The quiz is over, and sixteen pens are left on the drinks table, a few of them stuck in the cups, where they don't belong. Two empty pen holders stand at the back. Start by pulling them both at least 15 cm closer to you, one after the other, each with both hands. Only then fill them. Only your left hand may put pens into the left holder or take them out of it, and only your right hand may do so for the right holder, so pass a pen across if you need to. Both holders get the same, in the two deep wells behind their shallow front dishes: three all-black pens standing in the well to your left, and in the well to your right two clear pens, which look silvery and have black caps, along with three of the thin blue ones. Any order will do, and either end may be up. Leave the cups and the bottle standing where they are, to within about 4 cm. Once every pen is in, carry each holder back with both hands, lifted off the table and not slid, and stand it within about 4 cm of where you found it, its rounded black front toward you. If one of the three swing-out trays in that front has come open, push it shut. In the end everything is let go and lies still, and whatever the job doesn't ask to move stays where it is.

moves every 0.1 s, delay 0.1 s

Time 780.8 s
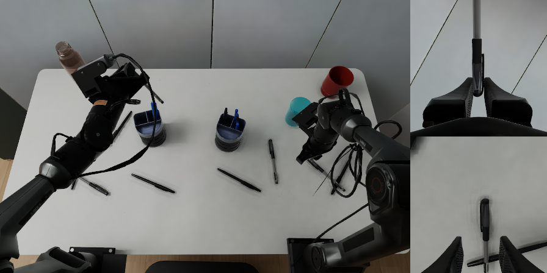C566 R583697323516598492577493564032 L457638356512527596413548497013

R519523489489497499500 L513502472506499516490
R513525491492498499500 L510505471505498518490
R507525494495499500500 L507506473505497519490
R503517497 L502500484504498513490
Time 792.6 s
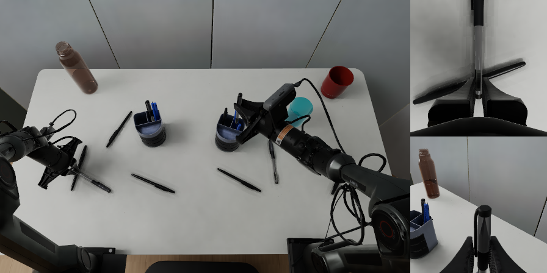C566 R522657345433524571573500569013 L400712315508600499452503412007

R501509505 L502483497500501500494
R501511503 L502477501502501500494
R500515501 L503471512508503501494
R501518501 L505468519513506502494
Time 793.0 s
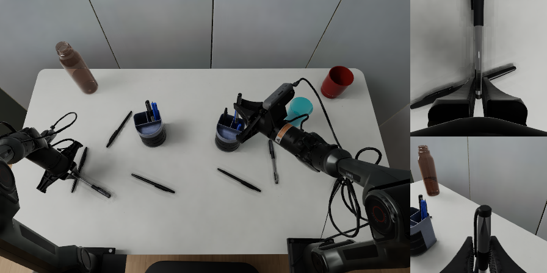C566 R522661347432524569572500570013 L402709311510599495451500413007

R502523500 L509469521515508503494
R501526499 L512470522516508503494
R501526499 L513472523517508503494
R501525499 L512473525518508503494
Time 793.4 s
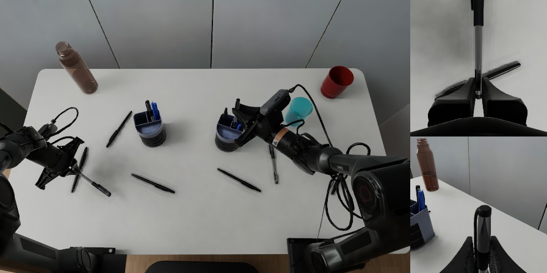C566 R522668347432524569572500570013 L406702313509600504444508418007

R501520499 L513474525519508503494
R501517499 L513474525519508503494
R501511499 L514473525518508503494
R501507499 L514473525518508503494
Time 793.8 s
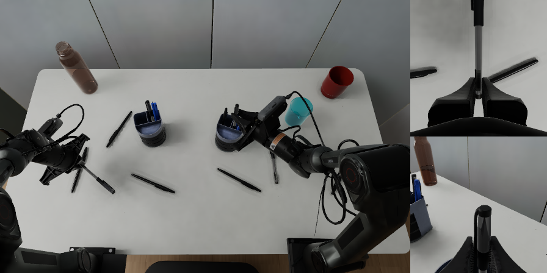C566 R522675347432524570572500570013 L411698317509598517436519425007

R501503498500501500514 L514473524518508503494
R501502498499501500512 L515473523519508504494
R506495494499501500509 L515472523519508504494
R510487490 L516472522519508504494
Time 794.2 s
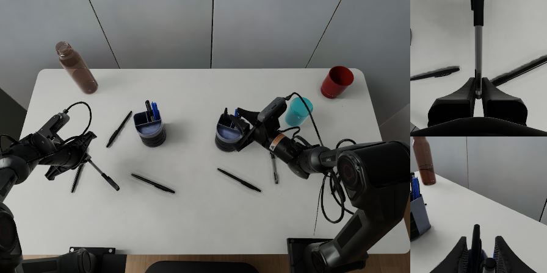C566 R522675347433523570572500569023 L417693320509595529429527435007

R518484481496503496500 L516471522519508504494
R525485475492506492500 L516471521519508504494
R529497469488509488500 L516470521519508504494
R531507468485511486500 L516470521519507504494
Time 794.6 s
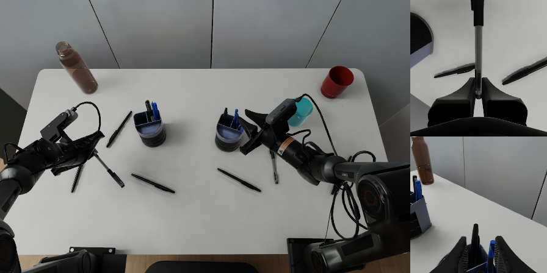C566 R528669341437528572575498566023 L423689323510590542422533447007

R531514468483512485505 L516469521519507504494
R531517468483513486505 L517468520519507504494
R529519469482514488505 L517468519519507504494
R529520470481515489500 L517468518519506504494
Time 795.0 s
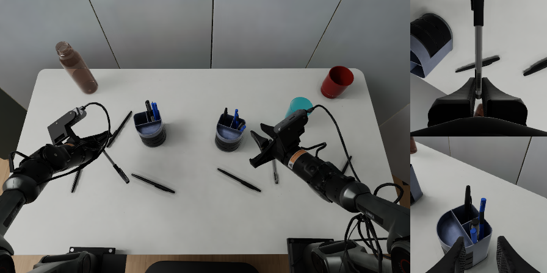C566 R537671331452548573582495557028 L429684325512584553416537460007

R526521473480516491500 L517467518519506504494
R524521474479516492500 L516466518519506504494
R521522476479515493505 L516465518519506505494
R519521478479514494505 L517465517519506505494
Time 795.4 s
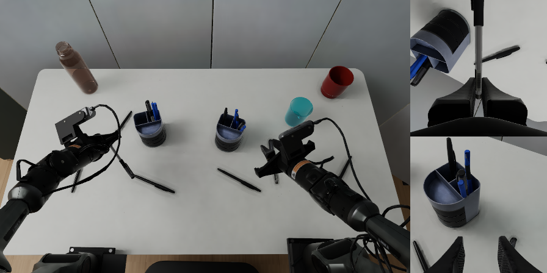C566 R545678322469567567590497544031 L435679328514576563412539473007

R516519482480513495500 L517464517519506505494
R514518484480514496500 L517464516519505505494
R512519485479514496500 L517463516519505505494
R512522484478514496500 L517462516519504506494
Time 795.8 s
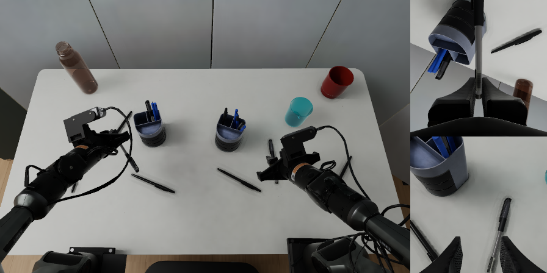C566 R550684317482582555595499533034 L441674330515568572408536486007

R512525484478514496500 L518461517519504506494
R512526484478514496500 L518460517519504506494
R513529485479514496500 L518460517518503507494
R514531486479514495500 L519459518518503507494
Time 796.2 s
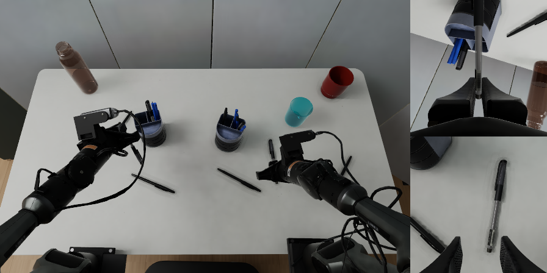C566 R553692312492593536598501520034 L448668333517558580405530498007

R514533489482513496500 L520458519518502508494
R512533491486511497500 L521458520517501508494
R508530494491507498500 L522460521516501509494
R503527499496504499500 L522462521515500509494
